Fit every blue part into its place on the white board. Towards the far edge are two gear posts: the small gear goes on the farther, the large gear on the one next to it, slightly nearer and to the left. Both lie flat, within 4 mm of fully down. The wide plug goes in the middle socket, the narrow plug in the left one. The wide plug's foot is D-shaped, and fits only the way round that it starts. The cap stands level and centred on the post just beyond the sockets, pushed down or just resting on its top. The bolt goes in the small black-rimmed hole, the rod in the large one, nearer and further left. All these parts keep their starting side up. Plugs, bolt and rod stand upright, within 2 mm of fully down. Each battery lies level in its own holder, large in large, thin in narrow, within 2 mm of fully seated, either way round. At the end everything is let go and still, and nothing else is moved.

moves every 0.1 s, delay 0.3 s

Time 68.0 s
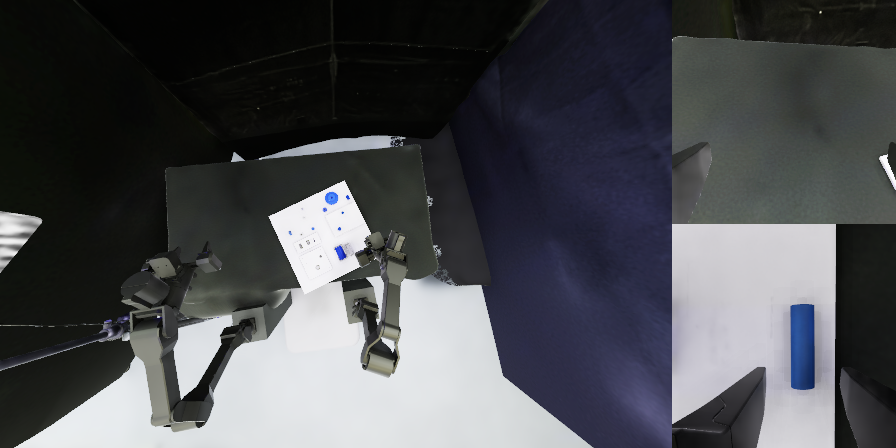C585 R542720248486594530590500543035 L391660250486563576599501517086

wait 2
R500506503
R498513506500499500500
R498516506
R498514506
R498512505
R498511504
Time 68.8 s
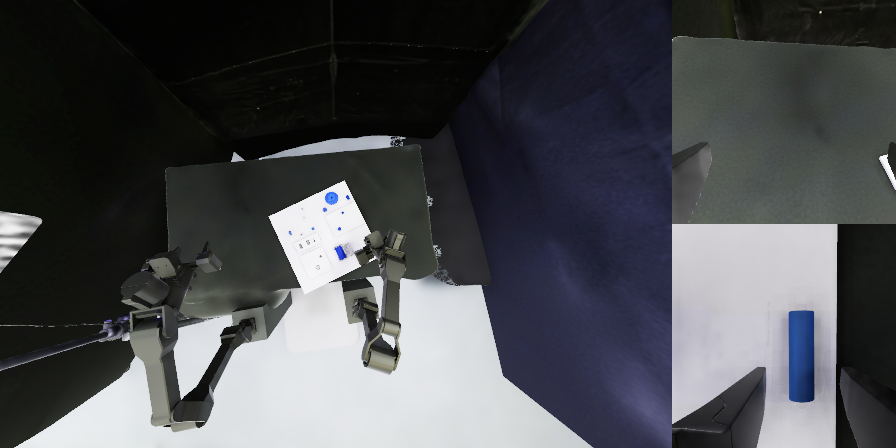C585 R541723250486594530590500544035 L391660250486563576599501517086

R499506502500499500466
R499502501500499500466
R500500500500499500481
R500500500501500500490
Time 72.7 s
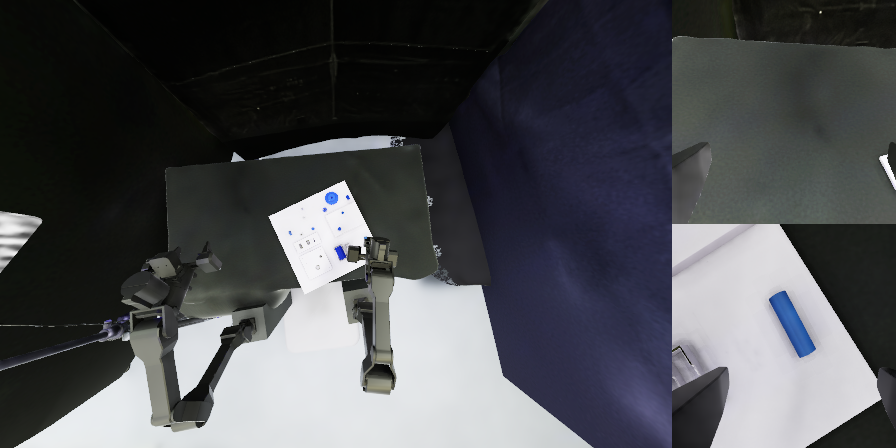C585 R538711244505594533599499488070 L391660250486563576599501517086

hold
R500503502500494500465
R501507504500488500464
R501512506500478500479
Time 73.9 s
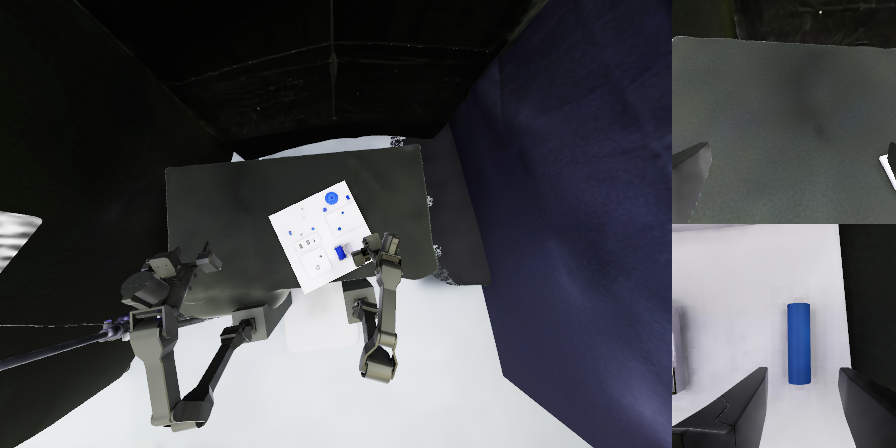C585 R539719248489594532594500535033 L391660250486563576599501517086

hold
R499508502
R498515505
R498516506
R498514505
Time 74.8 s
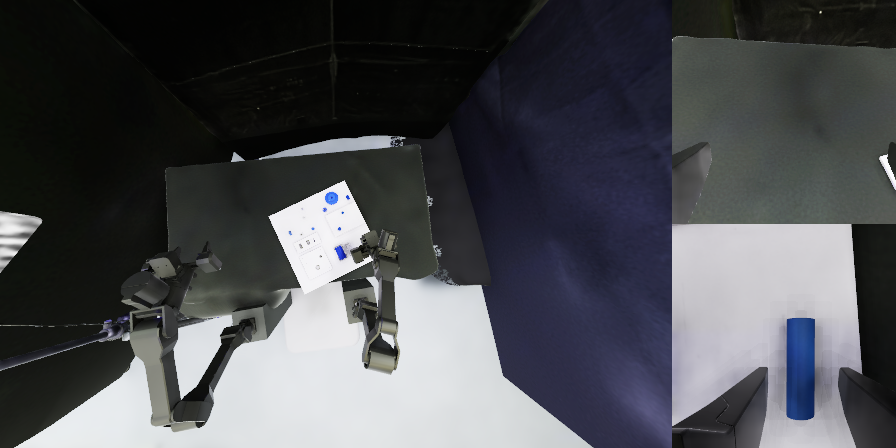C585 R538726250488594532593500536033 L391660250486563576599501517086

R500501499500500500482
R500500500500500500490
R500500500500500500490
R500500500500500500490
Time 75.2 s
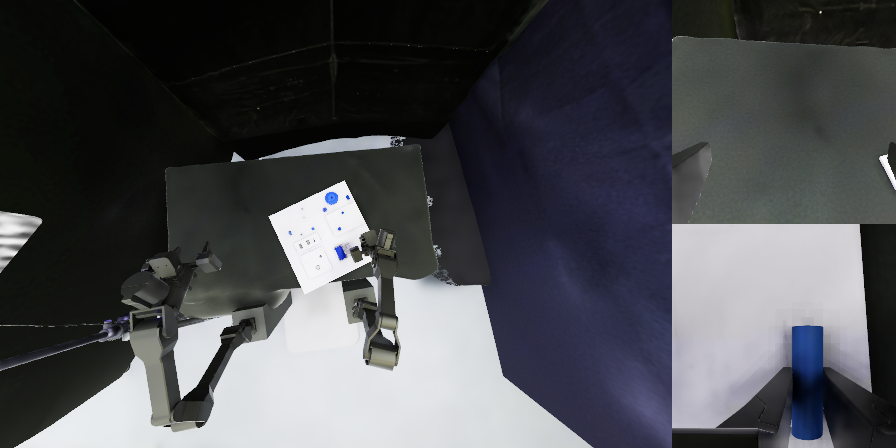C585 R538728251488594532593500536011 L391660250486563576599501517086

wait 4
R499489499
R498479499
R489473496
R481475491500499500490
R468484485500496501490
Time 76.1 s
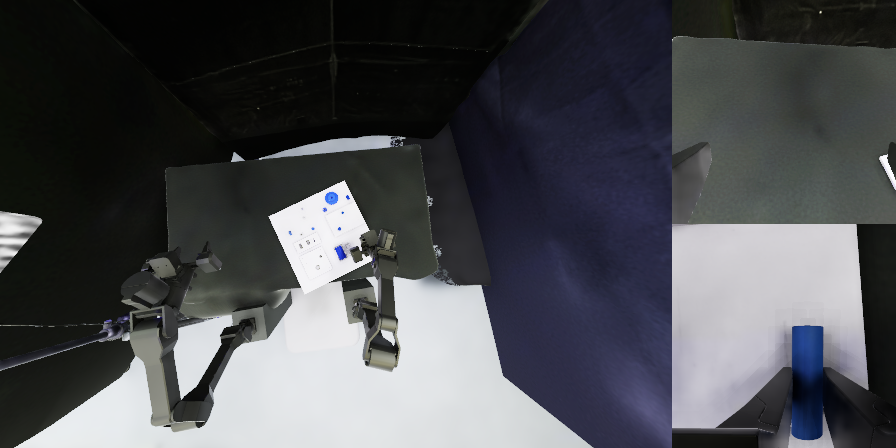C585 R537725251488594531593500536011 L391660250486563576599501517086

R458494481500494501490
R461506483500495501490
R470513487500497501490
R484515494
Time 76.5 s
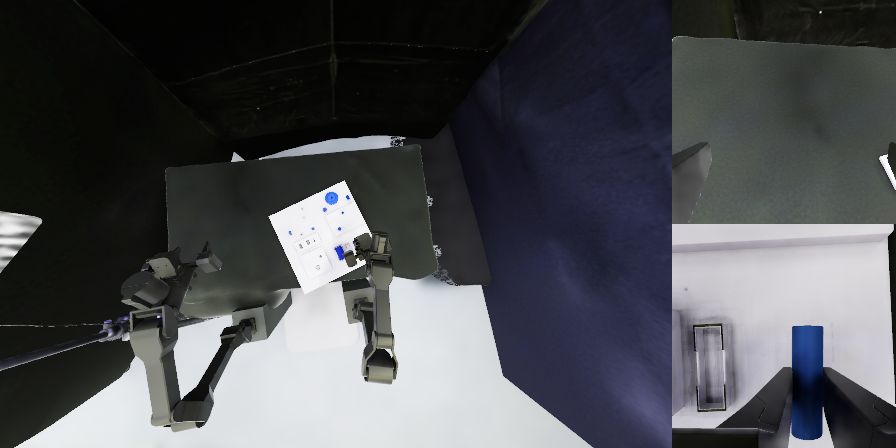C585 R528717247486594531592500540011 L391660250486563576599501517086

R493515498
R499509500
R500503499
R499500500
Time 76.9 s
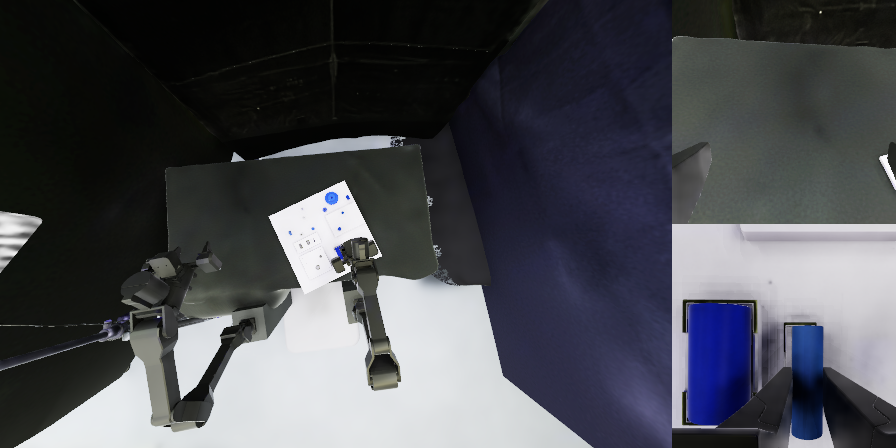C585 R518722243485594531590500543011 L391660250486563576599501517086

hold
R499501500
R499503500
R499504500
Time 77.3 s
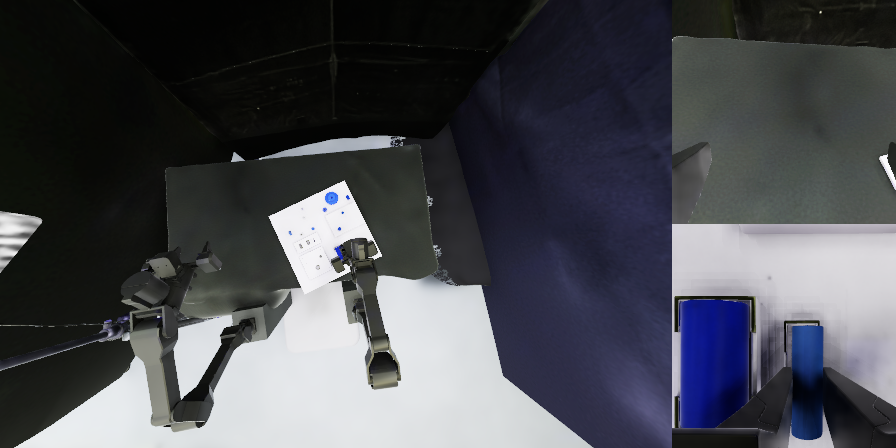C585 R518724242485594531590500543011 L391660250486563576599501517086

R500504500
R500504500
R500504499
R500503499
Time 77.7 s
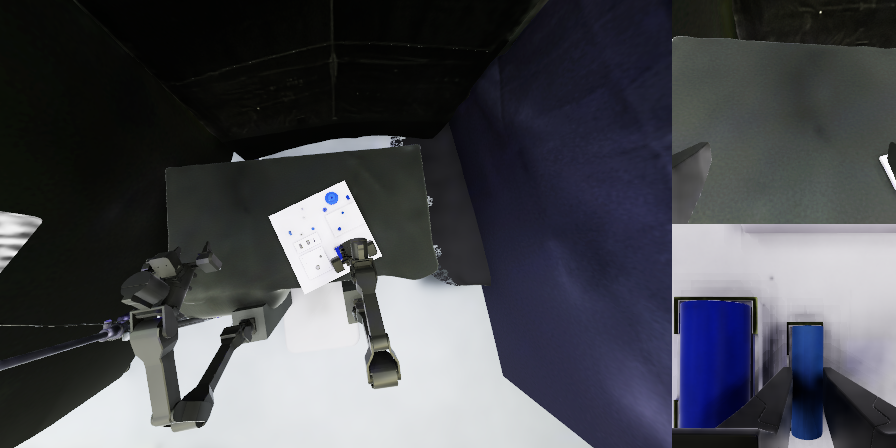C585 R517725243485594531590500543011 L391660250486563576599501517086

hold
hold
hold
R500500500500500499515
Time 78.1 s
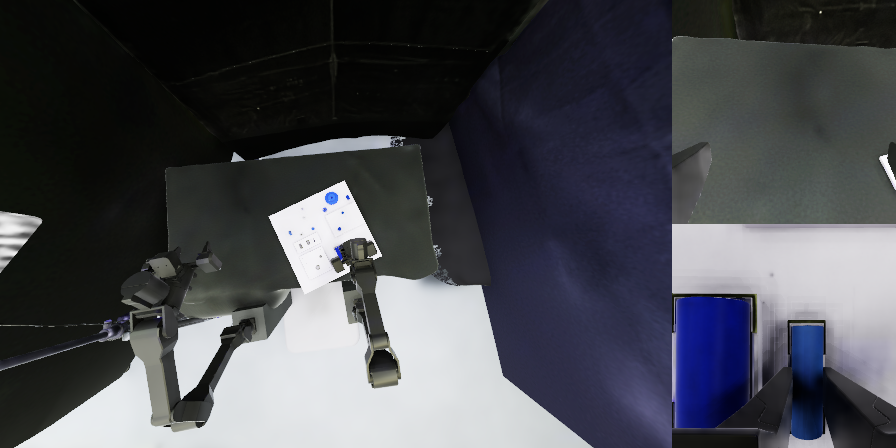C585 R517726242485594531590500543011 L391660250486563576599501517086

R499500500500500499515
R499501500500500500514
hold
hold
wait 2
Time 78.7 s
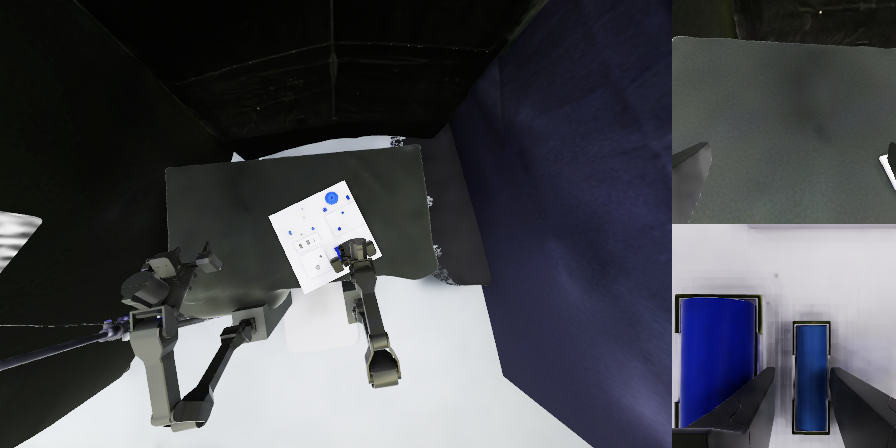C585 R517726242485594531590501543026 L391660250486563576599501517086

hold
R501490500
R501479499
R497470507500500500511
R493469513500501500511
R484474528497507499506
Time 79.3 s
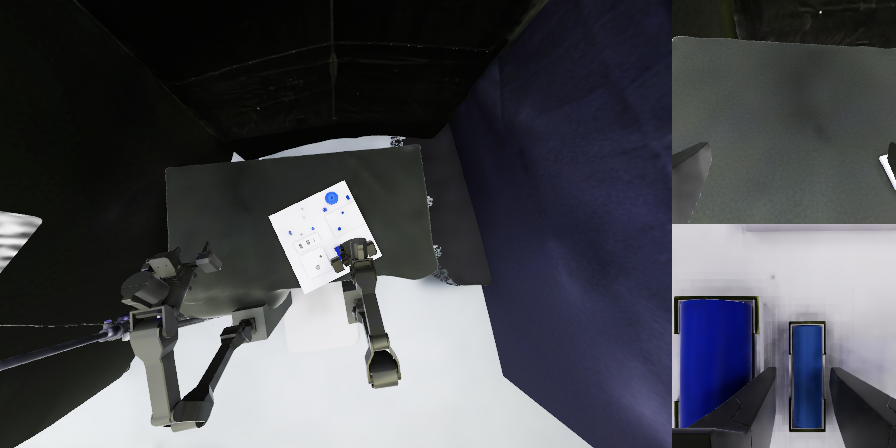C585 R518723242485594531591501542025 L391660250486563576599501517086

R478482538494512498500
R478491540494512498500
R481499536496510498500
R487506523498505499500
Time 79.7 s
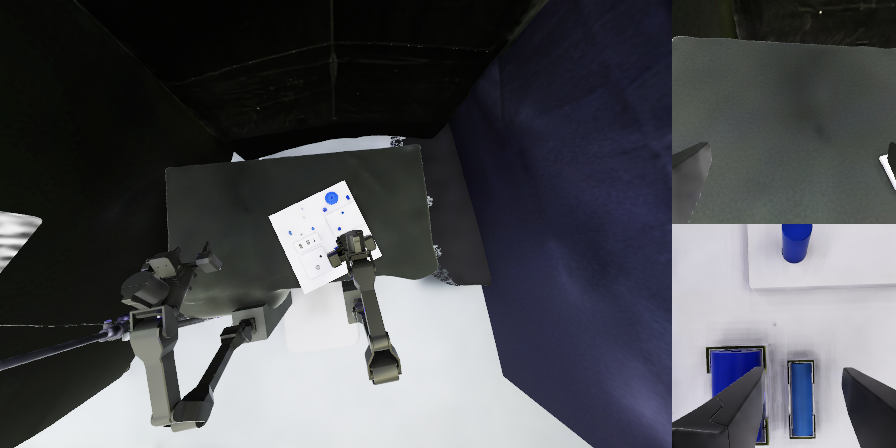C585 R514713250488595528593501538036 L391660250486563576599501517086

R492509513
R497506505
R498501502
hold
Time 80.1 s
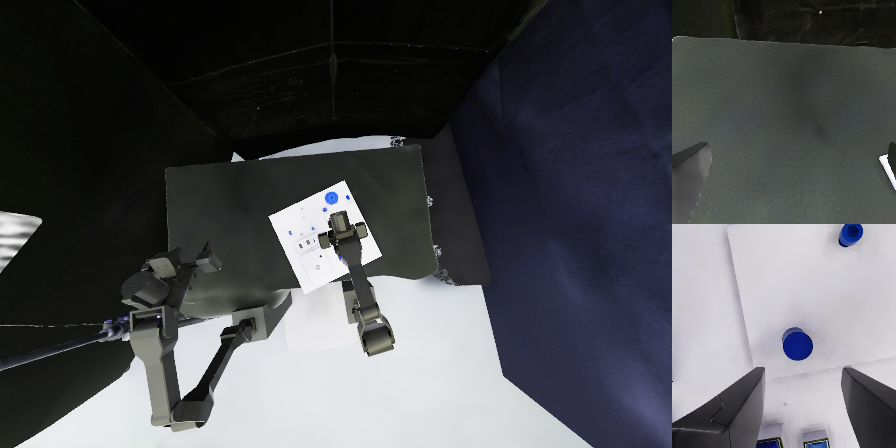C585 R508714263494597525597500526036 L391660250486563576599501517086

hold
R498506502
R497513504
R497516504
R498514504
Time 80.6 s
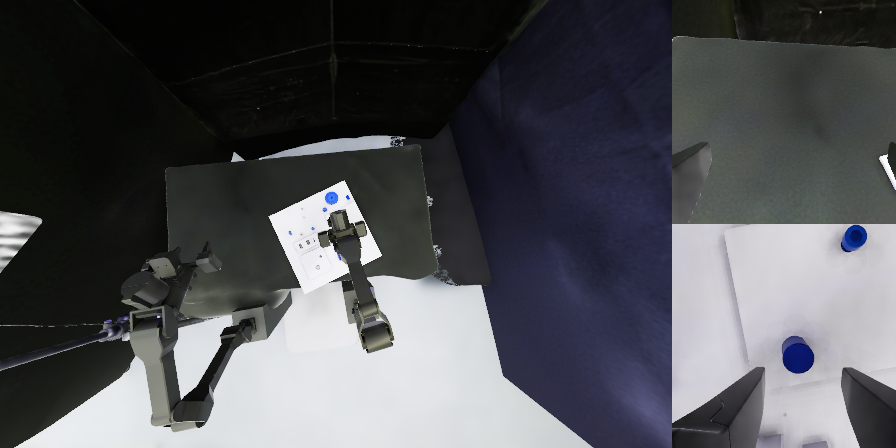C585 R507715264494597525597500526036 L391660250486563576599501517086

R499512504
R499510503
R499506502500500500465
R499502501500500500465
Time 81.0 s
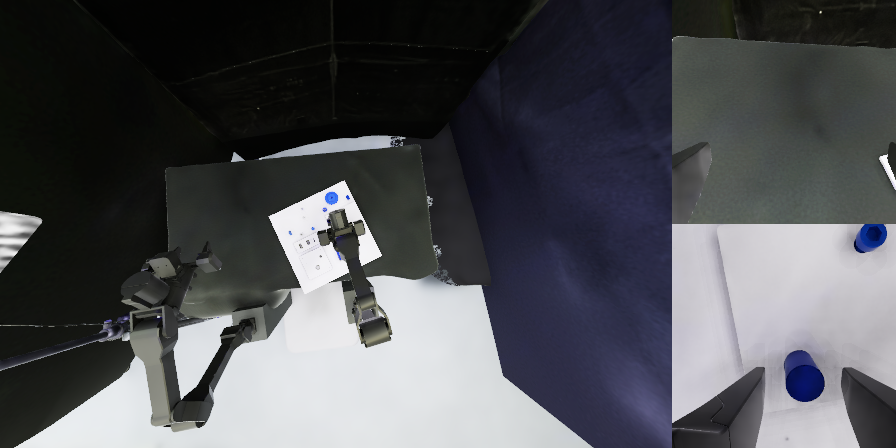C585 R507721265494597525596500527036 L391660250486563576599501517086

R499500500500500500479
R499500500500499500489
R500500500500500500489
R500500500500500500489
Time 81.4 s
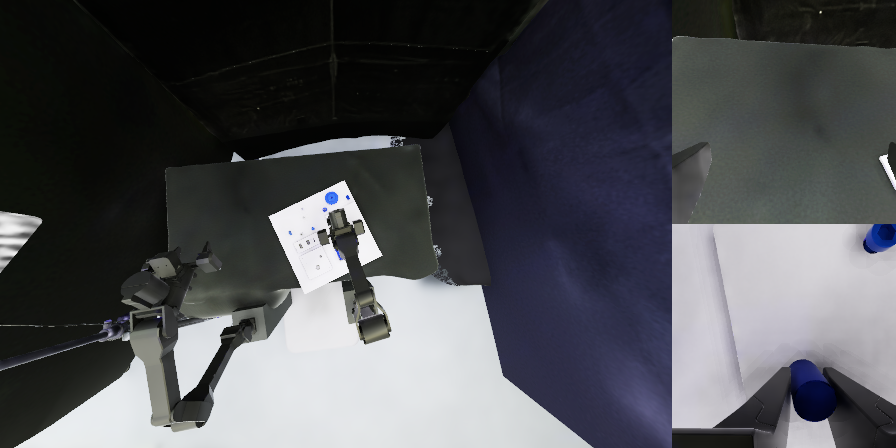C585 R506723266493597524596500527013 L391660250486563576599501517086

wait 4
R500494500
R500489500
R500486500
R501486499
R501484499
R500483500
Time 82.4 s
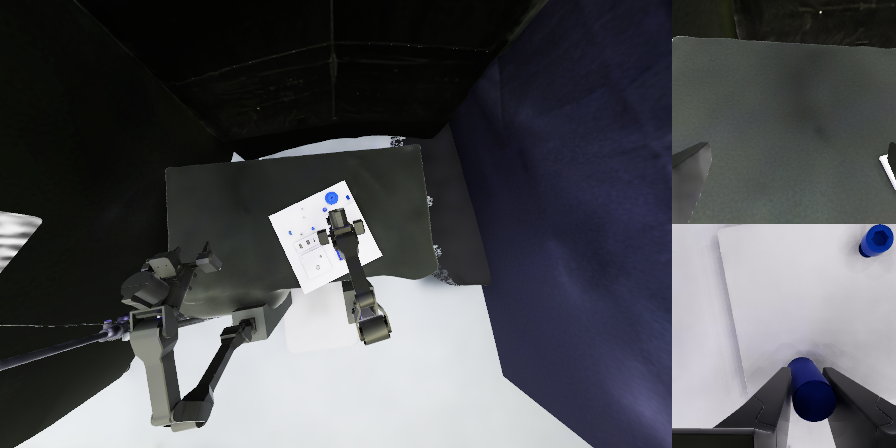C585 R506721266493597524596500527012 L391660250486563576599501517086

R496482494
R493483488
R490489483500496500490
R489494480500491500490
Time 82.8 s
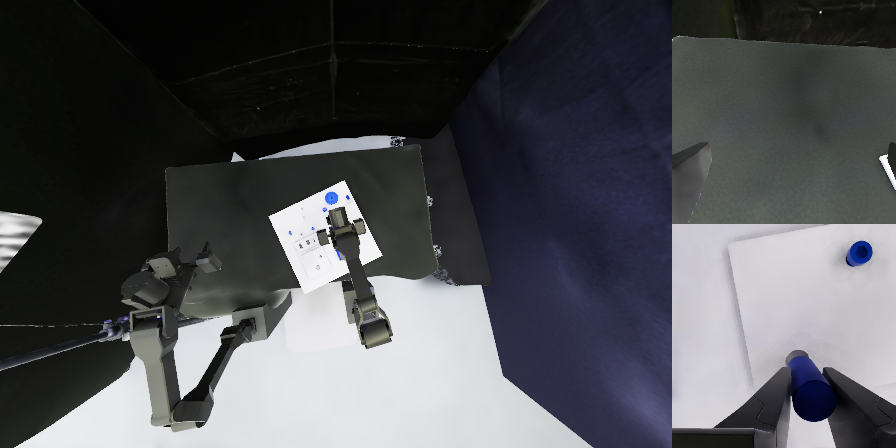C585 R506715265493597524596500527012 L391660250486563576599501517086

R483498468500485500490
R477500458500482500490
R472501450500480500490
R471501447500480500490
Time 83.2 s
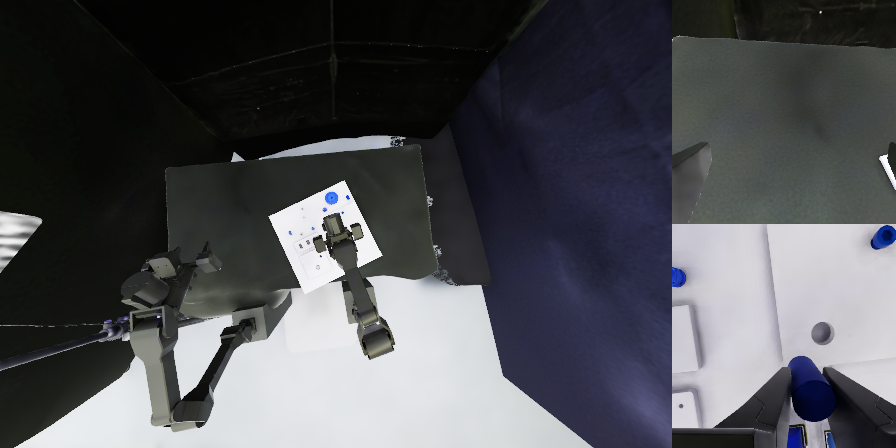C585 R502710258492597524594499535012 L391660250486563576599501517086

R473501450500480500490
R476502455499481500490
R482503468500484501490
R488506477500488501490
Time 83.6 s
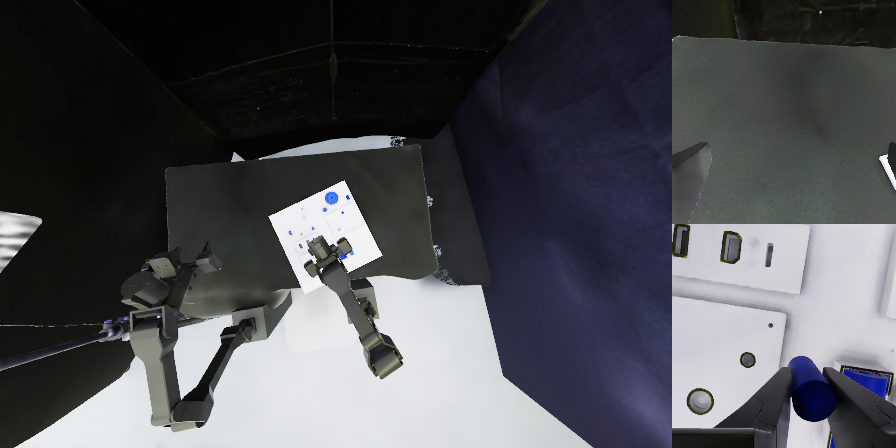C585 R491710239486597521581499559012 L391660250486563576599501517086

R490514483500494500490
R490522483
R493521489
R497517496
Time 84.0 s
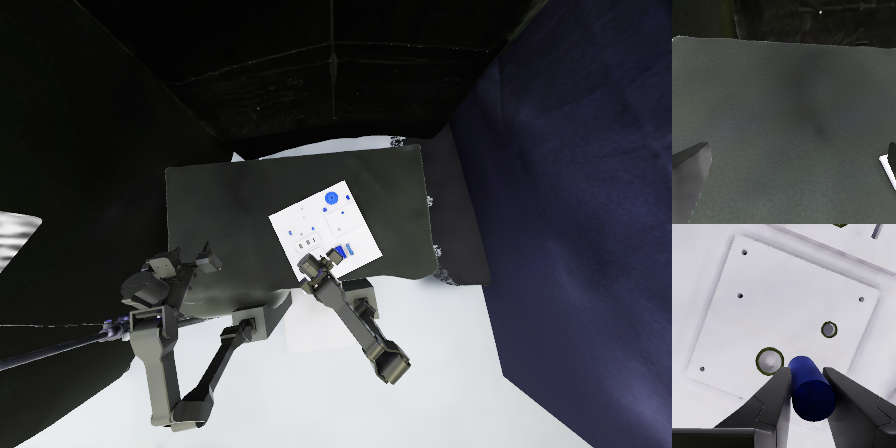C585 R484712227481597517567500574012 L391660250486563576599501517086

R499508500
R500503500
hold
hold
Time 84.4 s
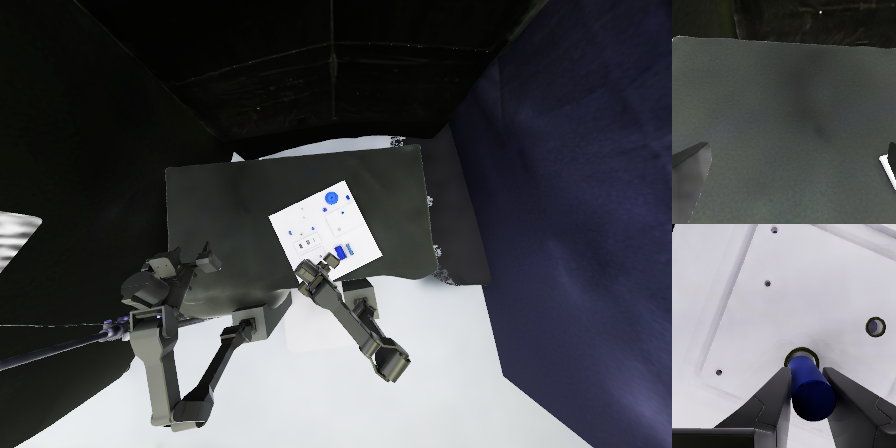C585 R482720223481597517567500574012 L391660250486563576599501517086

R500502500
R500504500
R501504500
R500504500
R500504500
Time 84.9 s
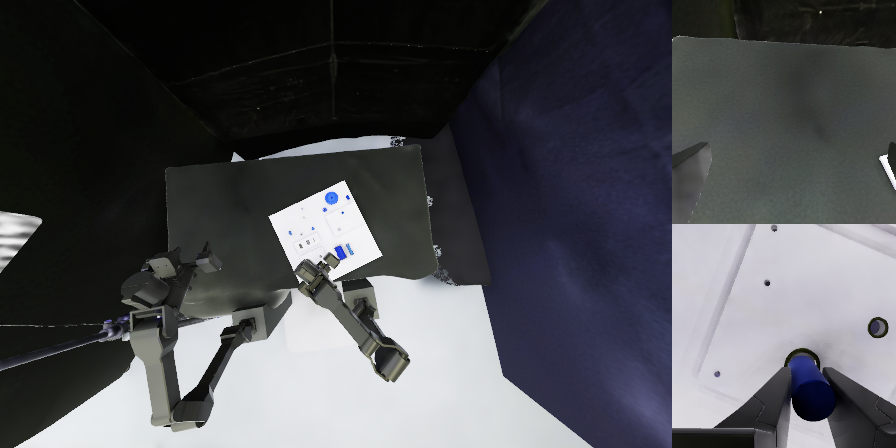C585 R482720223481597517567500574012 L391660250486563576599501517086

R500504500
R500504500
R500504499
R500503499
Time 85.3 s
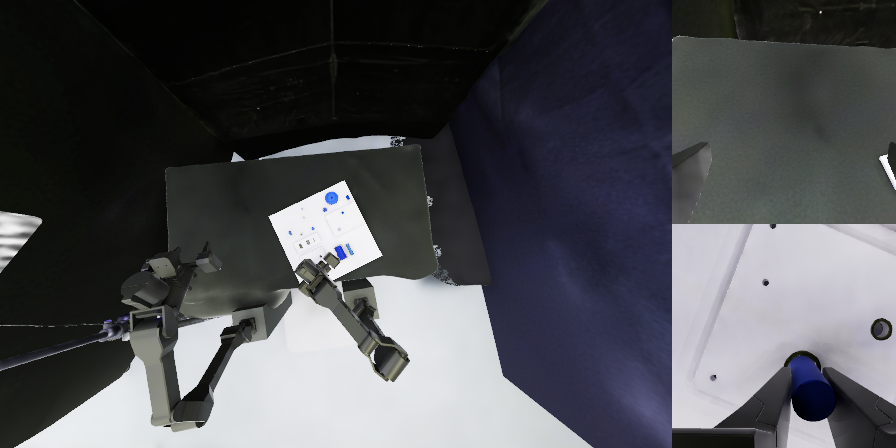C585 R482722223481597517567500574012 L391660250486563576599501517086

hold
hold
hold
hold
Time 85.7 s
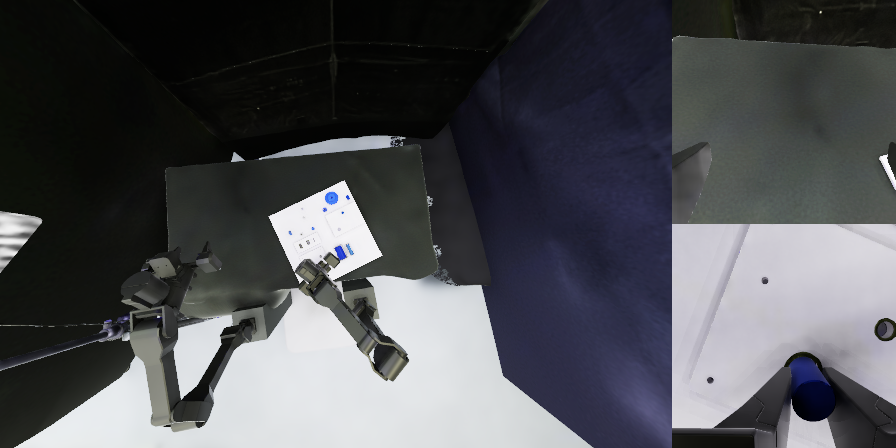C585 R482723223481597517567500574012 L391660250486563576599501517086

R501501500500500500516
R501501500500500500516
R500500500500500500515
hold
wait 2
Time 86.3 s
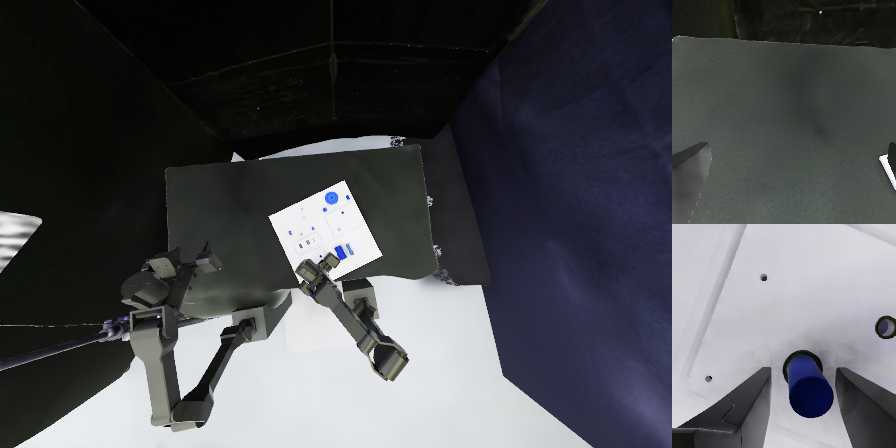C585 R482723223481597517567500574030 L391660250486563576599501517086

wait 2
R501489500
R501477500
R500473502
R501476502
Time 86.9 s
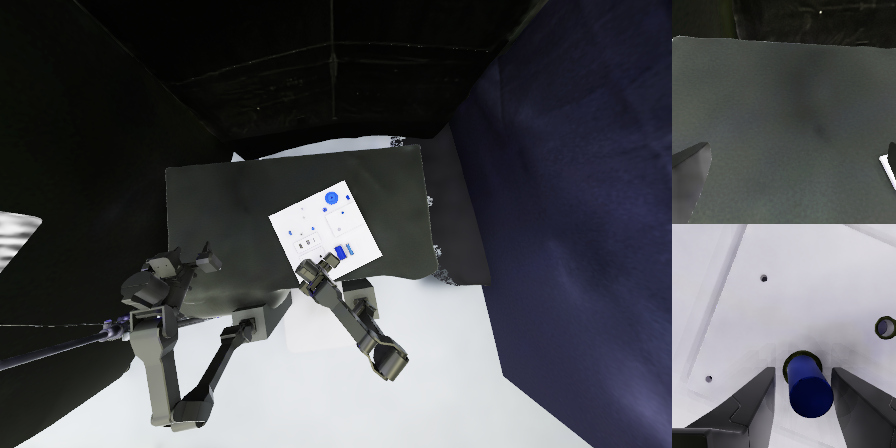C585 R482723223481597517567500574026 L391660250486563576599501517086

R507482515500505500506
R512487527500509500506
R520493544500514501500
R526496554500518501500
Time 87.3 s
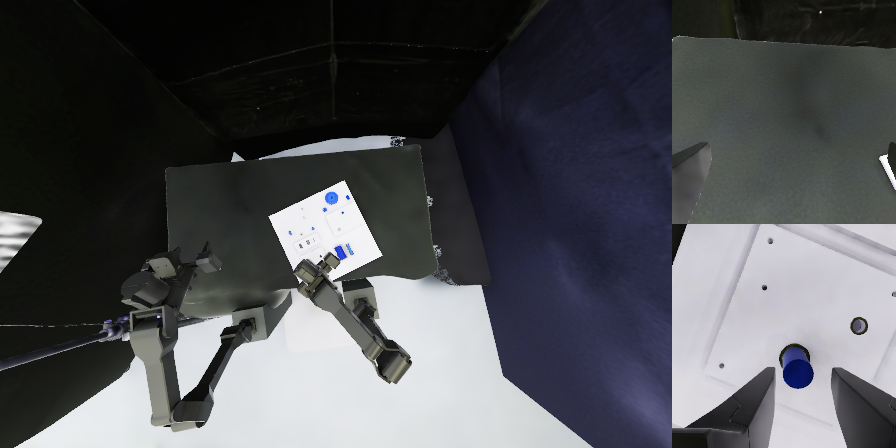C585 R483713225482597517568500574027 L391660250486563576599501517086

R529498560501519500500
R528498560501519500500
R529498560500519500500
R529498560500519500500
